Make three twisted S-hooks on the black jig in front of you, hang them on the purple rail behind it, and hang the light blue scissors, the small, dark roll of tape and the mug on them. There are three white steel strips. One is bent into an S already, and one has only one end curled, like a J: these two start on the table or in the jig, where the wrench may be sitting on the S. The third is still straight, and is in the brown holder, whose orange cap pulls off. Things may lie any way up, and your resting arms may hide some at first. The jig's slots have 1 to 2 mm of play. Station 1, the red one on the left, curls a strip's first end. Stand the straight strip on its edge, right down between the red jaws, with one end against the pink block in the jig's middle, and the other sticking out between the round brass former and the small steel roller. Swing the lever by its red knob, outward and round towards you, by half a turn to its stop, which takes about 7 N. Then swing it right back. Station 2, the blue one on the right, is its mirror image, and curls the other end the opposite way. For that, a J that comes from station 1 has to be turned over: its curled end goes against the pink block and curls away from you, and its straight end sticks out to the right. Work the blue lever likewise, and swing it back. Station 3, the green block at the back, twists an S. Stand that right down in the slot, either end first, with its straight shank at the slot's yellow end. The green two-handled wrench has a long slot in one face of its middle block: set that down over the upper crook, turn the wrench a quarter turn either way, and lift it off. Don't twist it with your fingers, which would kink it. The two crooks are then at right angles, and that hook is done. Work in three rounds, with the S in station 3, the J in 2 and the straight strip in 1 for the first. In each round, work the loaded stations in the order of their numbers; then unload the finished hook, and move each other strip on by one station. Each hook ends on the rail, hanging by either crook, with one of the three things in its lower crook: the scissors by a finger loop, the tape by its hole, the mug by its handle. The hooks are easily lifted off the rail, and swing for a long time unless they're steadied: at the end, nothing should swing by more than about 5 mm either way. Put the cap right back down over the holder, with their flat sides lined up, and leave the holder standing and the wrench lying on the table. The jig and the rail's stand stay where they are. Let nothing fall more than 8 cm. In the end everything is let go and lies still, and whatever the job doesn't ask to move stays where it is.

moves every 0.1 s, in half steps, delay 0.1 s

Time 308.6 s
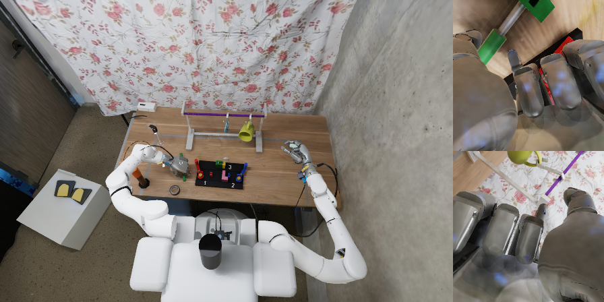C558 R577765422416529546446470421028e613744275 L432845418496598517598500521039e383746356

L501518498
L501516498
L501510498500502500460
L503506497500502500460
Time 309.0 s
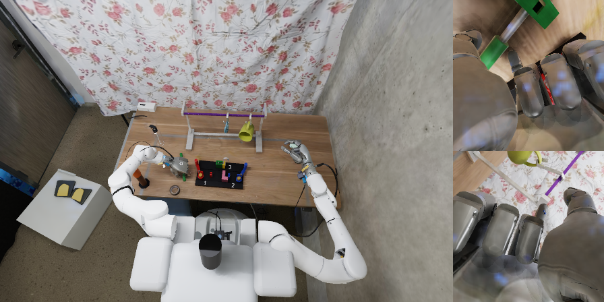C558 R577765422416529546446470421028e613744275 L432848418496598517598500521027e385747357

L503502497500500500488
L503502497500500500488
L501502498500500500488
hold
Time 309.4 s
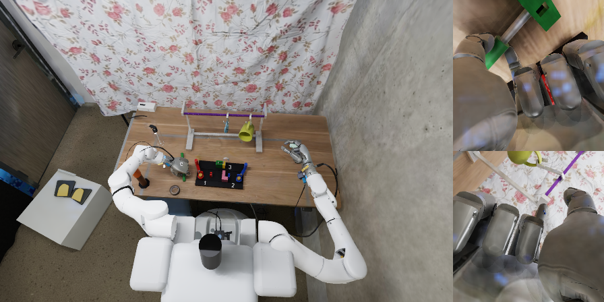C558 R577765422416529546446470421028e613744275 L432848418496598517598500521015e385747357

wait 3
L498486499
L498472499
L507444485
L516422474
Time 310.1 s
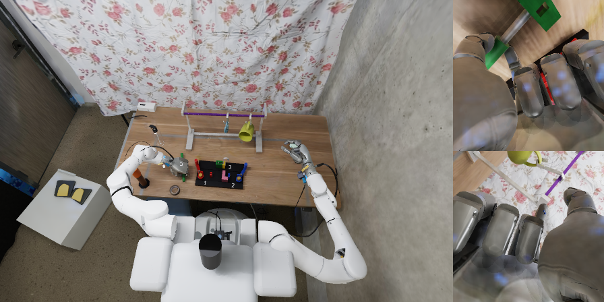C558 R577765422416529546446470421028e613744275 L432845417496599516598501521015e383746356

L537416458
L554420449
L573424451
L581428460
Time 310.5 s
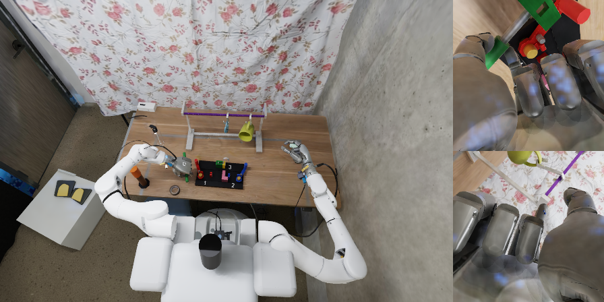C558 R577765422416529546446470421028e613744275 L441830408496599517598500522015e376739349

L590432475501508498490
L595432484501512498490
L588442496503512500490
L576452502504510498490
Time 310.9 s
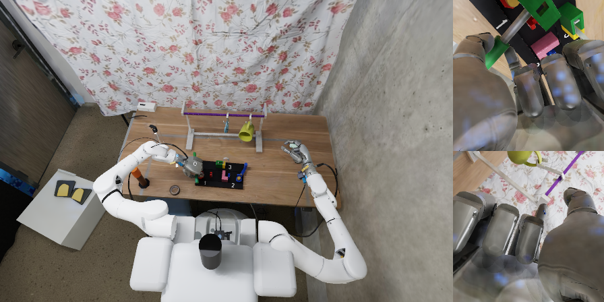C558 R577765422416529546446470421028e613744275 L459818403497599516598500518015e376737350

L569462504503508500490
L547472502501506498490
L549474506501508498490
L558474511500508500490
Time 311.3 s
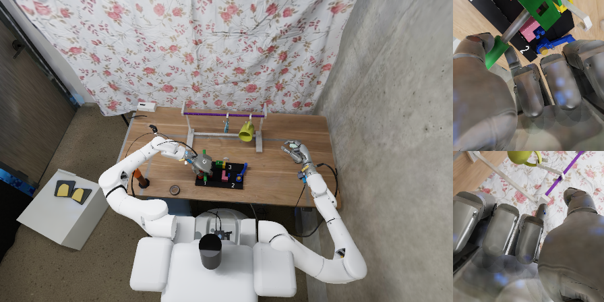C558 R577765422416529546446470421028e613744275 L471812403498599517599500513015e380738356

L572466512501510498490
L548476511501506498490
L546480516501506498490
L557484525500508500490
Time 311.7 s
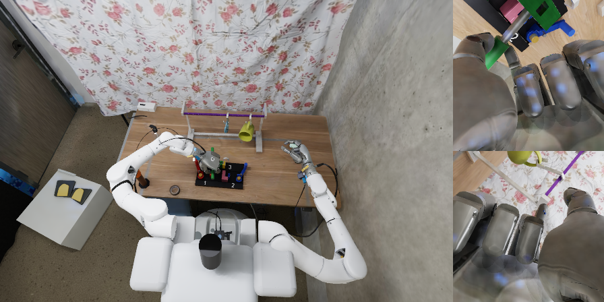C558 R577765422416529546446470421028e613744275 L481807405500599517600499508015e387738364

L571478529501510498490
L548484520501508498490
L536496529501508498490
L534506538500508500490
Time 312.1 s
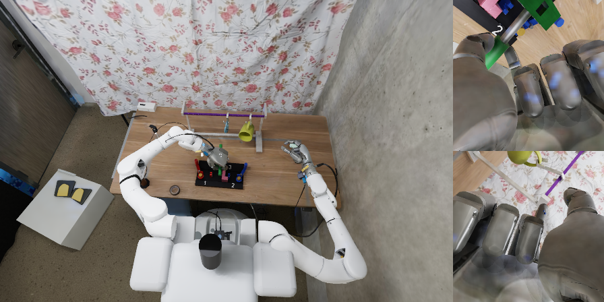C558 R577765422416529546446470421028e613744275 L492805409501599517600498503015e396739371

L537502537500508500490
L532498531501506498490
L523498526501504498490
L513504516e520478516
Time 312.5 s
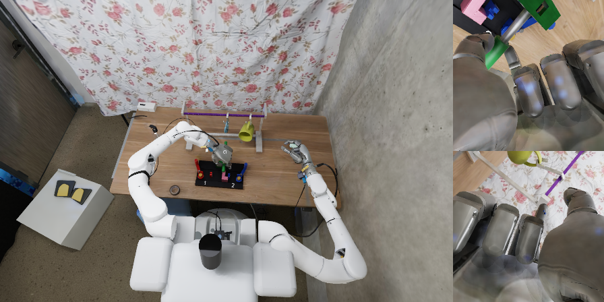C558 R577765422416529546446470421028e613744275 L497808416502599517600499498015e406738377

L507508508e510478510
L498512506
L498512506
L503510505
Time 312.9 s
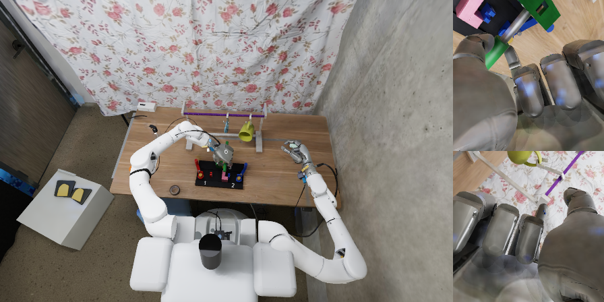C558 R577765422416529546446470421028e613744275 L498810417502599517600498497015e408737379

L505512504498502499490
L503512503e509488508
L503506500e503486505
hold
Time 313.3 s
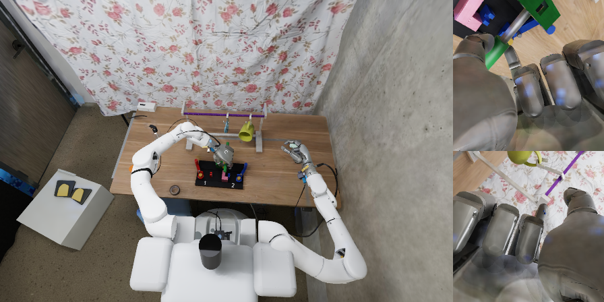C558 R577765422416529546446470421028e613744275 L499813418503599516600498497015e410737380

L500494503
L502494501
L502494501
L502496501
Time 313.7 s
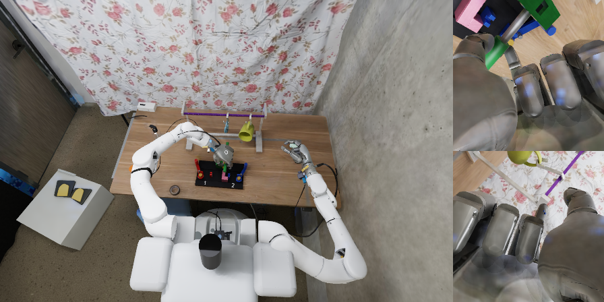C558 R577765422416529546446470421028e613744275 L499813418502599516600498496015e410736380

hold
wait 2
L502506501504500498490
L504514501510500498490
L503520497
